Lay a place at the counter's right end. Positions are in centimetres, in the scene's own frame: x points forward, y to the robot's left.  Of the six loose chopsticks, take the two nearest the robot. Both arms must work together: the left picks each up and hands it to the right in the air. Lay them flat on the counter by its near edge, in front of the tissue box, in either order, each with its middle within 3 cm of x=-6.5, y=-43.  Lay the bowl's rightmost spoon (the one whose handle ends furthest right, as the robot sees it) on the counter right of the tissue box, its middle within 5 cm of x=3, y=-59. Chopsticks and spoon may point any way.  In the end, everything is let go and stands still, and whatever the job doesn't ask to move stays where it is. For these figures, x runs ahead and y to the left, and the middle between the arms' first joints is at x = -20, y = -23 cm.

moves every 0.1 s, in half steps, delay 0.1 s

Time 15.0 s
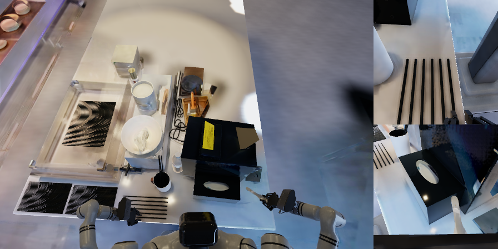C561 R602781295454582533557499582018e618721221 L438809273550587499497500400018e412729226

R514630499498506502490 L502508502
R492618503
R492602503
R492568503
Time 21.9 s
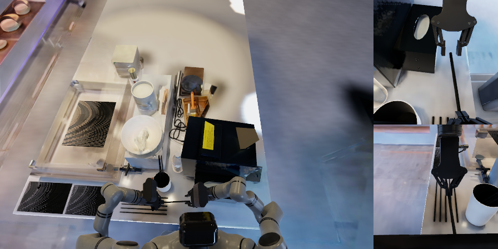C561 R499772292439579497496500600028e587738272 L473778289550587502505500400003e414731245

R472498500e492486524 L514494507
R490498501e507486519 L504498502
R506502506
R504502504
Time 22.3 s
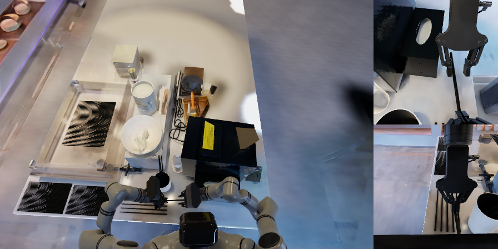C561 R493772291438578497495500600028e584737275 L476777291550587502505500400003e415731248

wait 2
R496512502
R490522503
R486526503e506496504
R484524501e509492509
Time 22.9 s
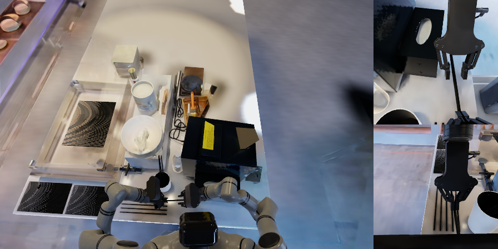C561 R492775291438579497495500600028e584737275 L476777291550587502505500400003e415731248

R496516506500500498472
R500506506500500498472
R502500504500500500484
hold
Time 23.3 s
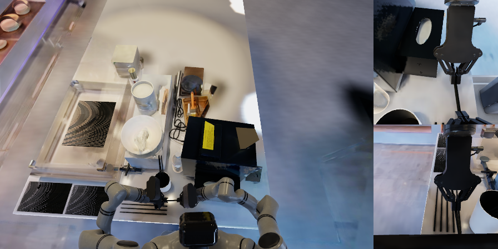C561 R491777291439579497495500600004e584736276 L476777291550587502505500400004e415731248

hold
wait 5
L500500500500500500515
L500500500500500500515
L500500500500500500512
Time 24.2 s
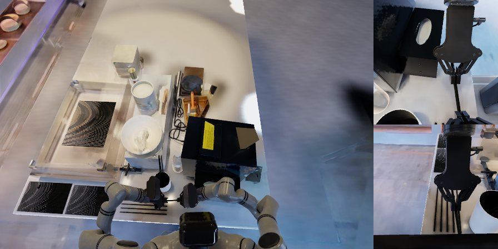C561 R491777292439579497495500600004e585736276 L476777291550587502505500400010e415731248

hold
hold
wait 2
R518500497 L490494499
R538500499 L480490499
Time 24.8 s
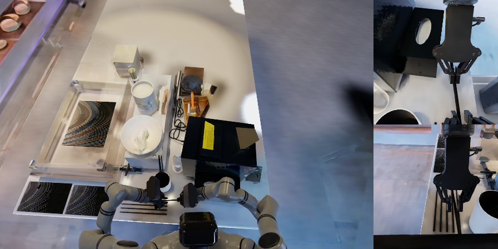C561 R491777292438579497495500600004e586736276 L476777291550587502505500400017e414731248

R576500499 L458482497
R604500499 L442476494
R628504499 L423494483500502500500
R638504497 L412512472
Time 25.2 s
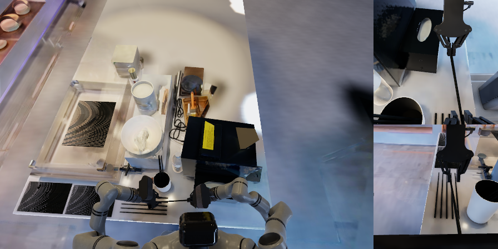C561 R507776291438578497494499600004e598734269 L467773290550586503504501400017e411727245

R644504498 L408530462496502502500e472474438
R645504496 L413538460e478476442
R643508484496506498496 L420550463498502502500
R640512473496508498496 L430560467498502500500
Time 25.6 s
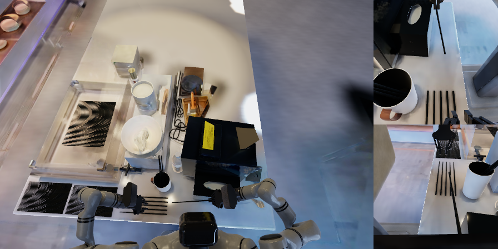C561 R538777291438578498494498600004e617726250 L447781283550587501499501400017e407724234

R631518455496510498496 L451572477498502500500
R626524442496512500496 L467578484
R615546436494512500496 L488580493500500500500
R604564439494514500496 L496580498
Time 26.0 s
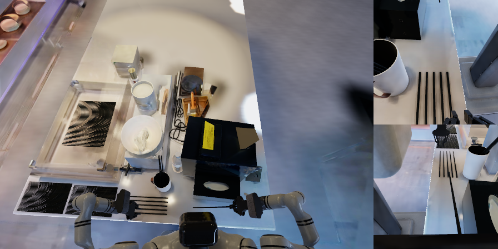C561 R564782281438579501499499600004e622721231 L439797279549587499497501400017e408726230

R567594458496510500496e467524450 L502574500500502500500
R536620478498508502496e459548487 L502568500
R509614493 L504548504
R502600500 L504534502
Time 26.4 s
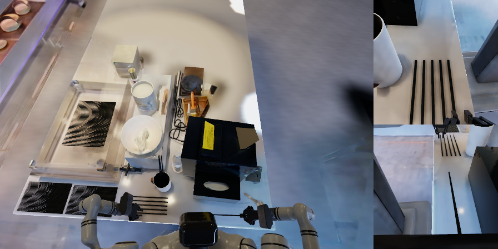C561 R575801275439579502503500600004e617723223 L439809278549587499496500400017e412729231

R496568506 L502516502
R494544504 L502504500
R494518504
R494506502
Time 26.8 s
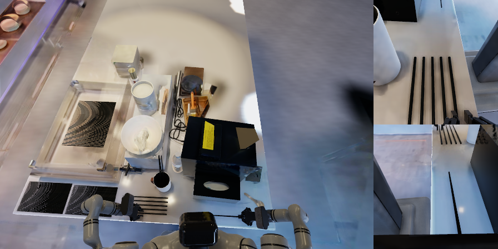C561 R576814276439579503504500600004e614728226 L439812278549587499497500400017e413730231

R496500502
R496500502
R496500502
R496500502
R496500500
R496500500
R496500502
R496500500
R496500500
R496500502
R496500500
R496500500
R496500500
R496500500
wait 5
R500500502500500500514 L500508502
R500500502500500500510 L500516502
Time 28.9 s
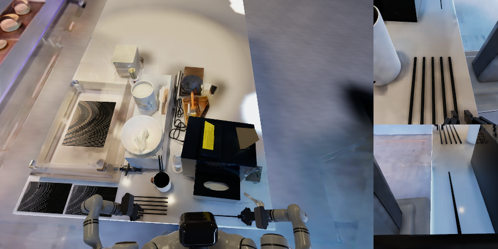C561 R575814276438579503504500600005e614729227 L439812279549587499497501400017e413730232

R500500500500500500507 L500518500
L500516498
R498482500 L500512498500502500492
R496464500 L500510498500502500492
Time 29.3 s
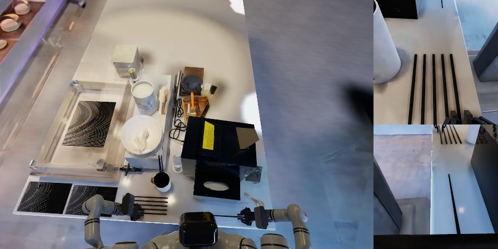C561 R575814276438579503504500600014e614728226 L439815279549587499497501400016e413731233

R498430500 L500508500500500500485
R500406500 L500508502500500500490
R490388501 L498506502
R482380505 L498504502
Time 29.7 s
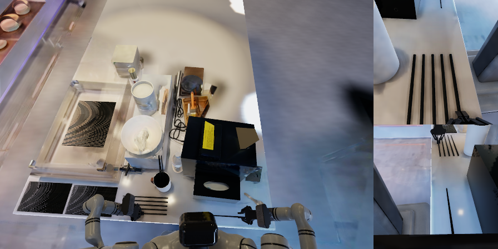C561 R572798277438578503505500600014e617724224 L440816279550586498496500400004e413731233

R450400525500496498506 L498490502
R425426543500496498506 L498474500
R400448555502494498510 L498442498
R392464557504494498506 L496420496
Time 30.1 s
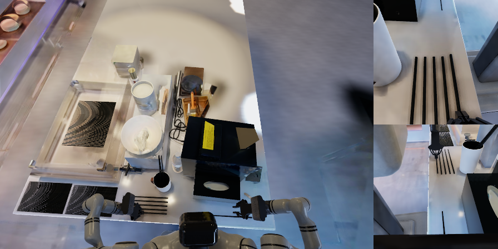C561 R557779284438579501506503600021e620722233 L440810279550587498496500400004e412730232

R380474548506494500506e471544602 L510402501
R373476535504494500500e455546605 L524394504500498500497
R366482519504490500500 L557408514500498500497
R367486511504488500500 L579428519500496500497
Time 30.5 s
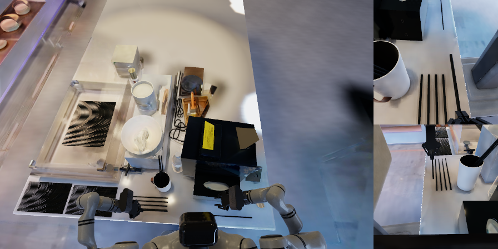C561 R536775290439579501504502600026e615728250 L444792281550587499499500400004e409727232

R365486507504490502500 L600444529502498500497
R363486505504490502500 L606456531500496500497
R374488501504492502500 L598466531
R384488502502492500500 L586472528502498498497
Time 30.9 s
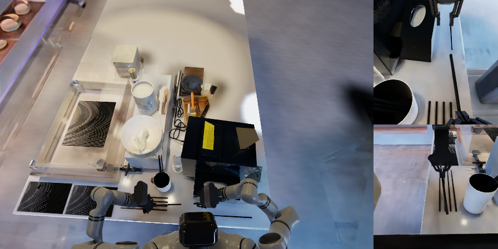C561 R510773291439579498499501600026e600733269 L464781287550587501504499400004e411729239

R416490502502494500500 L563480520
R442492500 L545486515
R474498500 L520494507
R490500501 L506498502
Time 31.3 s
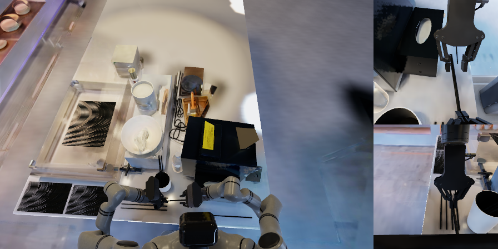C561 R494772291438579497495500600027e587734277 L476777291550586502505500400004e415731247

hold
hold
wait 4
R494510500
R488520499
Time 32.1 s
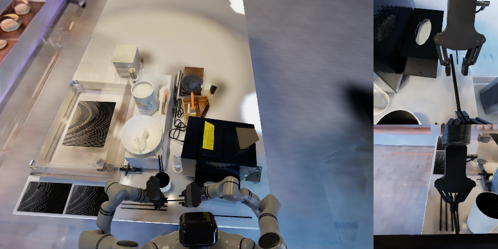C561 R494772292438579497495500600027e586734278 L476777291550587502504500400004e415731248

R486526499
R486526501e504498500
R492516499498500500473e508494505
R500504504500500500473
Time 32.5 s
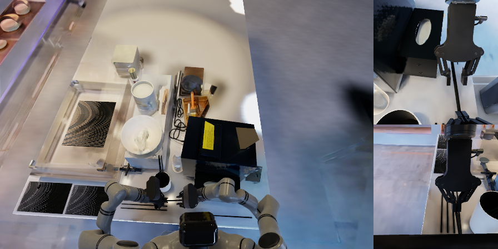C561 R491777291439579496495501600016e585735277 L476777291550587502504500400004e415731248

R502500502500500500484
hold
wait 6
L500500500500498502515
L500500500500498502515
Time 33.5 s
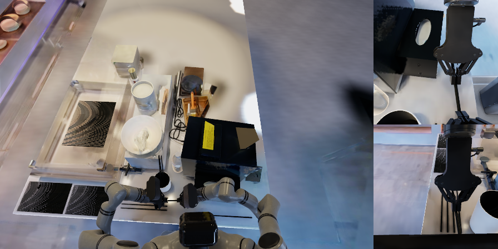C561 R491777291438579496495500600004e586735277 L476777291550587502505500400004e415731248

L500500498500500500512
hold
hold
hold
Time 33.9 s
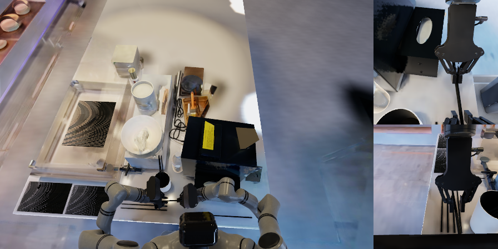C561 R491777291438579496495501600004e587735276 L476777291549587503505500400017e414730248

hold
R520500501 L488492497500500500507
R540500501 L474484498500500500507
R578500499 L446470498500500500522
R608502499 L428458497500500500518
R634506501 L418454494500500502528
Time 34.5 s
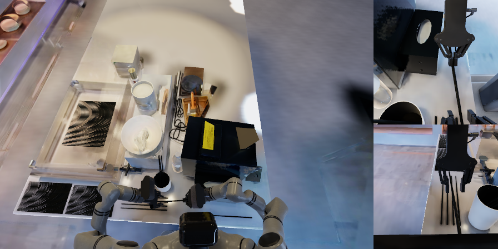C561 R501776291438578496494500600004e595734272 L469772291550586503505501400035e411727247

R642504498 L420454493500500502519
R647504496 L438466496498498502518e459446483
R645504494 L458478497498498502509e465452484
R644510480496506498496 L478488501500500502505
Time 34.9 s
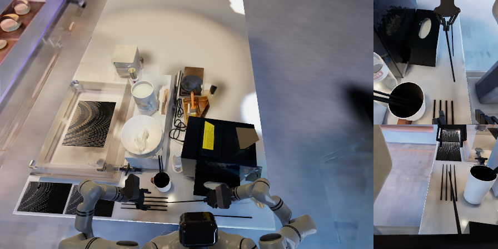C561 R529776291438578497493499600004e614727257 L455764290550587503505500400062e404719244

R641514465496508498496 L492496499
R632520441496510498496e527468374
R623524426496512500496e509470368
R608542417494512500496 Le490486493
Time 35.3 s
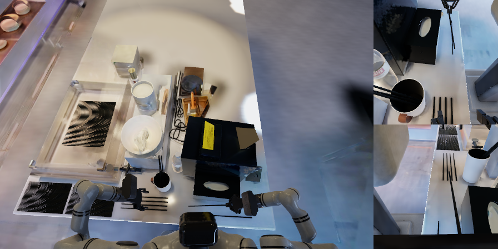C561 R559779282438578500497498600004e622719233 L454764290549587502505500400065e401715243

R599558423494514500496 Le491484491
R568592448496510500496
R538620473496508502496
R511618491
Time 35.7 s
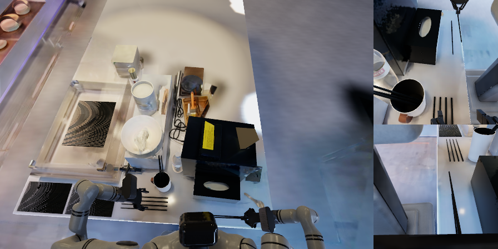C561 R575798271439579502502499600004e619719220 L454763290549587503505500400065e400714243

R502604500
R496570506
R496546504
R494522502
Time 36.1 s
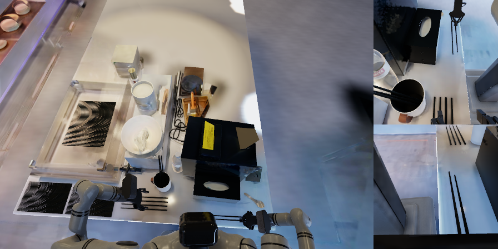C561 R576813271438579502504500600004e615726222 L454763290549587503505500400065e400714243

R494508500
R494500502
R496500500
R496500500
R496500500
R496500500
R496500500
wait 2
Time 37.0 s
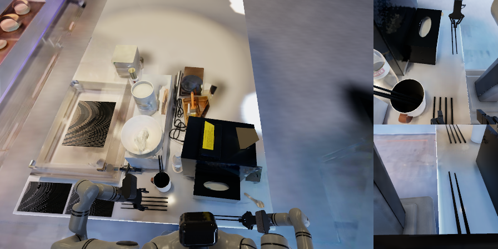C561 R576814271438579502504500600004e614727223 L454763290549587503505500400065e400714243

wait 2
R500500500500500500514
R500500500500500500510
R500500500500500500507
hold
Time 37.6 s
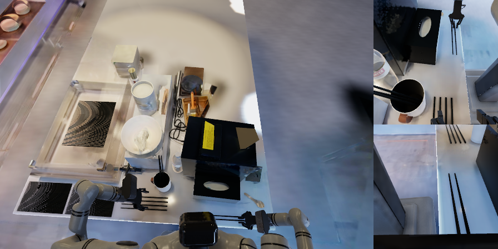C561 R576814271438579502504500600014e614727223 L454763290549587503505500400065e400714243

hold
hold
R502486500
R504470500
R516444499500500498517
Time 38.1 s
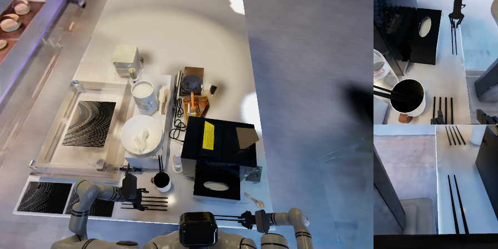C561 R575812271438578502504500600014e615726223 L454763290549587503505500400065e400714243

R526424498500500498517
R530414496500500498536
R532416496498500498527
R524436496498498498526
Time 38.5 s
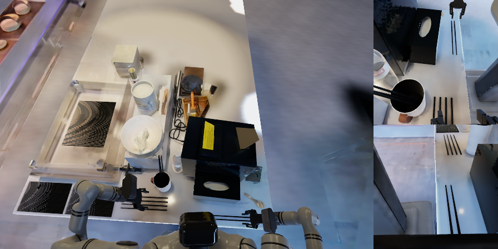C561 R579797272438578503505500600046e619719220 L454763290549587503505500400065e400714243

R518456497500498498513
R512480497500500500507
R508494497
R504500496
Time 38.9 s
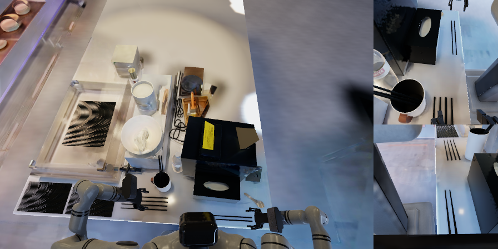C561 R581789272438578503504500600064e622715219 L454763290549587503505500400065e400714243

R504500498
hold
hold
hold
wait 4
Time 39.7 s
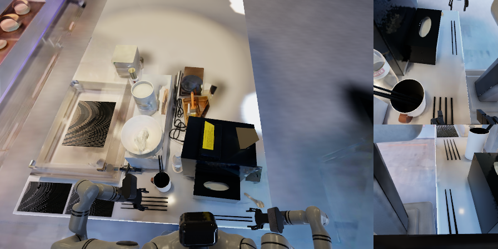C561 R582789272438579503504500600064e622715219 L454763290549587503505500400065e400714243

hold
hold
hold
hold
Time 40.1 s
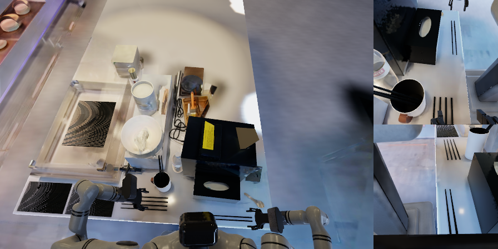C561 R582789272438579503504500600064e622715219 L454763290549587503505500400065e400714243

hold
hold
hold
hold
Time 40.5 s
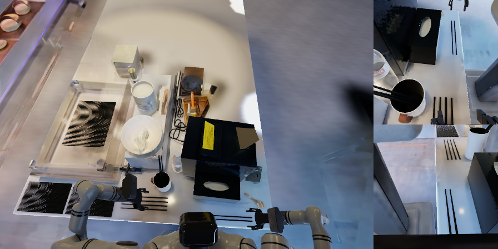C561 R582789272438579503504500600064e622715219 L454763290549587503505500400065e400714243

hold
hold
hold
hold
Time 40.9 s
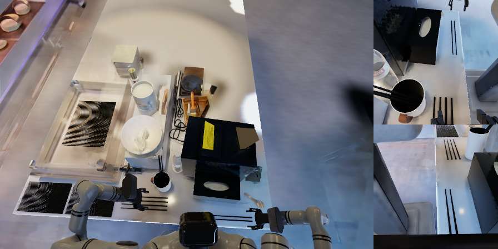C561 R582789272438579503504500600064e622715219 L454763290549587503505500400065e400714243

done
